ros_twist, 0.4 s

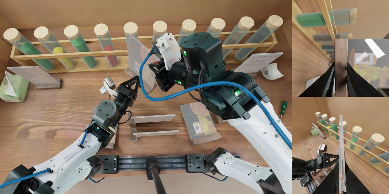R 298 0 356, 54 61 -58, 69 -71 -11, 6. L 310 59 221, 86 -50 -10, 6 -9 99, 23. Camera 62 27 786, 31 -1 -95, -2 -100 0

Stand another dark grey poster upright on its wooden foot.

right_twist: {linear: {x: -0.005, y: 0.010, z: 0.012}, angular: {x: -0.16, y: -0.10, z: 0.04}}
right_gripper: {position: 0.000}
left_twist: {linear: {x: 0.005, y: -0.009, z: 0.006}, angular: {x: -0.14, y: -0.10, z: 0.03}}
left_gripper: {position: 0.000}
